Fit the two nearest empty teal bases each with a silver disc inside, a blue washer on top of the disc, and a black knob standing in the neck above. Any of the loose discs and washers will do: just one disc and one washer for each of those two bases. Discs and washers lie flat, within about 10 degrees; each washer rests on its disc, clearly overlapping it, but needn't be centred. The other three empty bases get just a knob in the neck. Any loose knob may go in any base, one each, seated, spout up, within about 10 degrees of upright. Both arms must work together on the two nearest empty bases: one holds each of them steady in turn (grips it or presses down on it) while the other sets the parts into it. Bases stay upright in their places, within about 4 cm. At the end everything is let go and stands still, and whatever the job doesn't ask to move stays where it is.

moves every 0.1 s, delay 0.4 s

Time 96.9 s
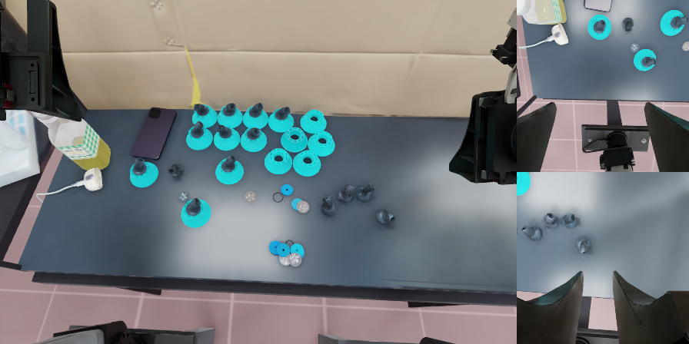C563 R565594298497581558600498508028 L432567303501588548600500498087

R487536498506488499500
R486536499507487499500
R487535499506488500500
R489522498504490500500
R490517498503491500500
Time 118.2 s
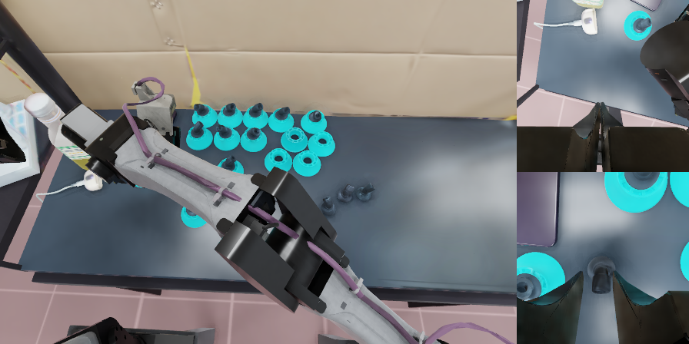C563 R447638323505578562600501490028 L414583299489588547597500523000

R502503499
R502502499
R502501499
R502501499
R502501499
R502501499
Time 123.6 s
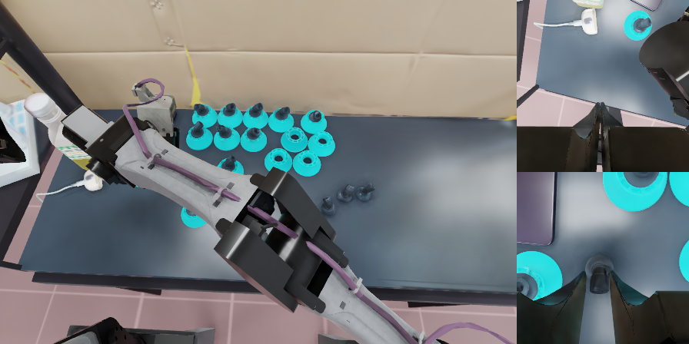C563 R448638323506578562600500491019 L414583299489588547597500523000

R501502500500501500495
R499484501502500502504
R498467502504499504500
R510453505506496504500
R524447507508493503500
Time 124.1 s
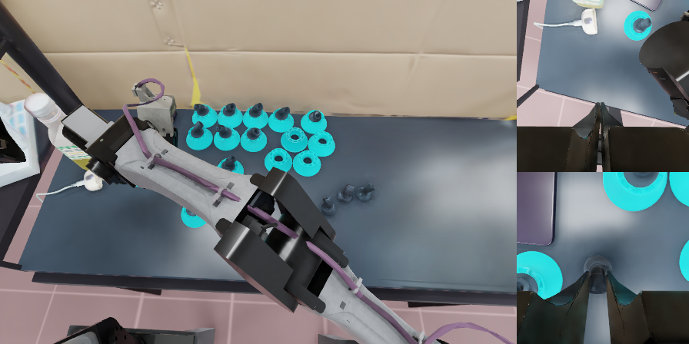C563 R448638323506578562600500491016 L414583299489588547597500523000

R538458509507492499500
R546476509505491495500
R546493507502491493500
R545504504501490491500
R543504503501489492500
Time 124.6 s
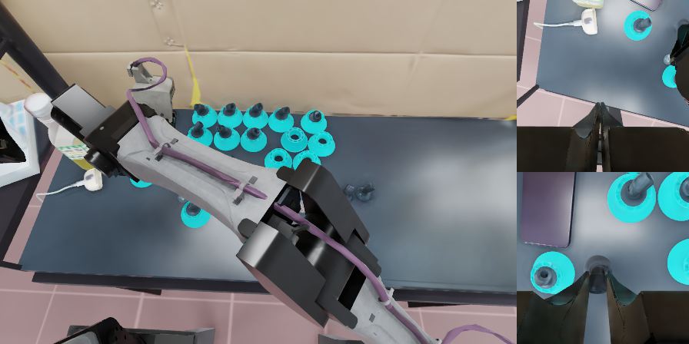C563 R451620326496572570599511494016 L414583299489588547597500523000

R542501503501489494500
R543500504501489494500
R543502505501489495500
R541506504501489494500
R540509503500488494500
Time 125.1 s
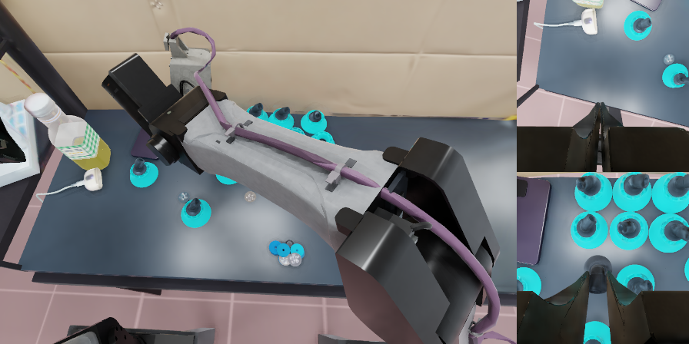C563 R469615331494566575600508501016 L414583299489588547597500523000

R540511503500488494500
R539511503501488495500
R538512503501487495500
R538514503501487495500
R536515502501487495500
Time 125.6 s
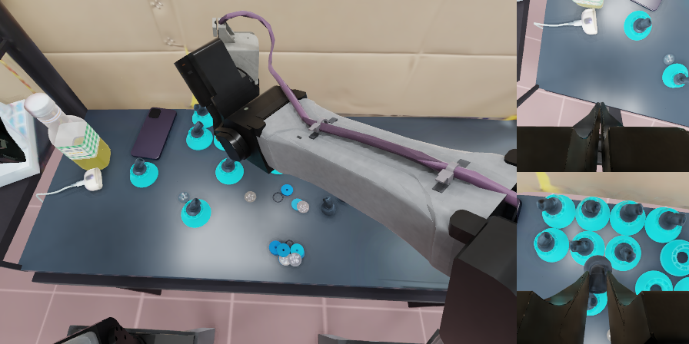C563 R488612336489561579599507508016 L414583299489588547597500523000

R535520502501486495500
R534523502501485496500
R530525501501485496500
R517531497499487496500
R504534493497488496500
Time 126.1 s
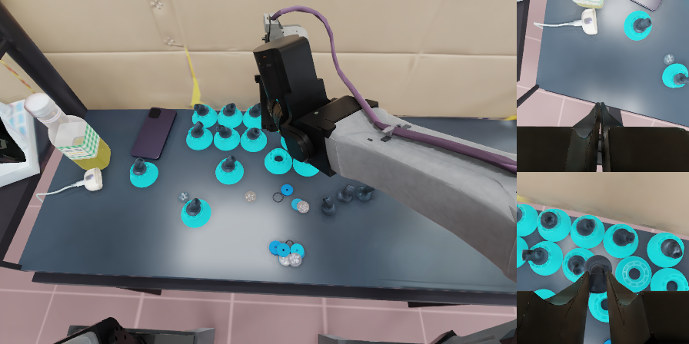C563 R506612341485555582599504515016 L414583299489588547597500523000

R498535492496489497500
R499537493495491497500
R501540493494493497500
R500541492493494497500
R500538492493494497500
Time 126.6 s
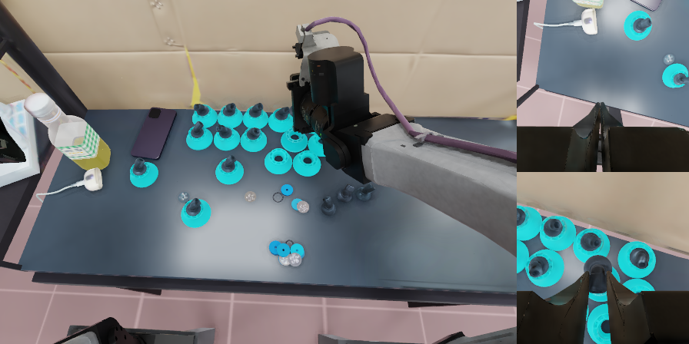C563 R514616344479550584597502524016 L414583299489588547597500523000

R500536492494495497500
R500535492495496497500
R499537492494496497500
R499537491493496497500
R499534491494496497500
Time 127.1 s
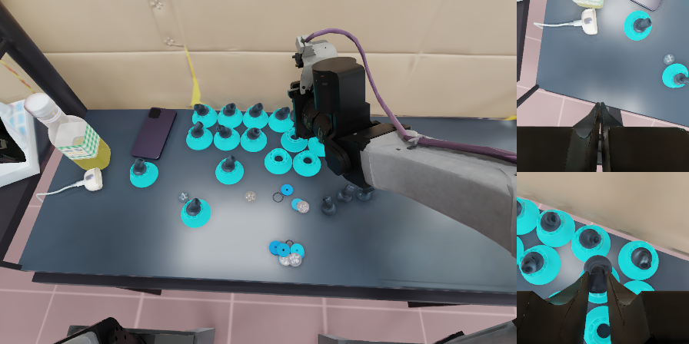C563 R515621344476550583596501527016 L414583299489588547597500523000

R499530491494496498500
R499528492494496498500
R499527492494496498500
R499527492494496498500
R499527492494496498500
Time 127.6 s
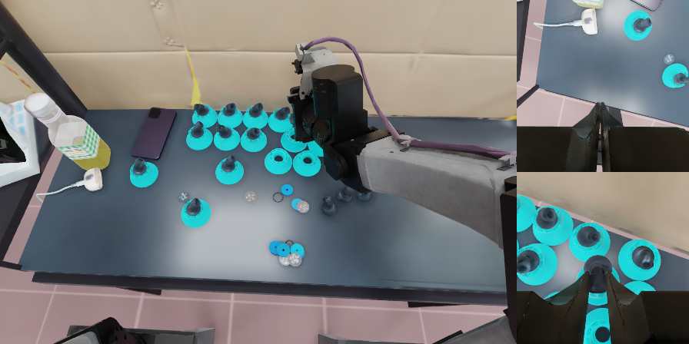C563 R515623344476550584596501527016 L414583299489588547597500523000

R500523493495497498500
R500513496497498499500
R499504499
hold
hold
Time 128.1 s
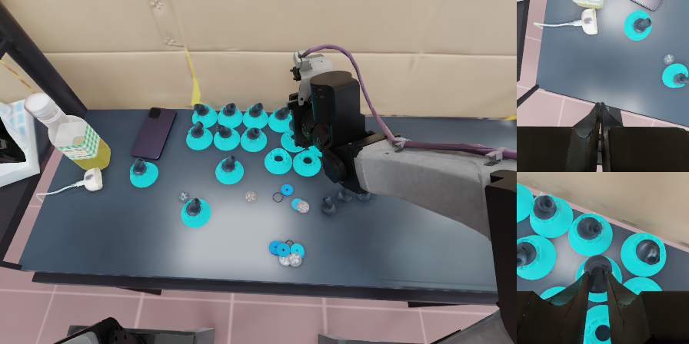C563 R515629342475554580596501529016 L414583299489588547597500523000

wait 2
R501502499499500499500
R501503497
R501504496498500499500
R501506495497500499500
R500506495496500499500
R500506494496500498500
R499506496
